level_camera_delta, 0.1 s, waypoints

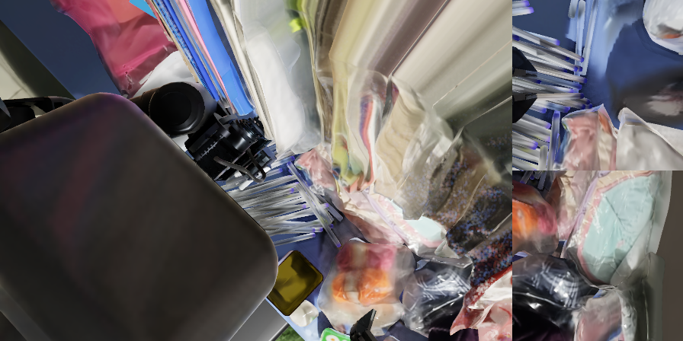R 235 769 -114, 42 57 71, 86 0 -50, 106. L 11 843 182, 26 95 19, 63 -1 -78, 17. Camera 929, 0 98 17, 100 0 0

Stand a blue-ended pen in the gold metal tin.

R499499501500500500501 L512508498500499500499
